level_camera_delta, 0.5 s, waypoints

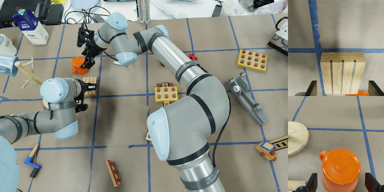R -336 734 533, -70 71 -5, -7 1 100, 76. L -306 756 402, -2 87 50, -100 0 -3, 81. Camera 802, -5 91 42, 100 5 0

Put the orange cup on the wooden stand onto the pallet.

R469529498500499500512 L500500500500500500501
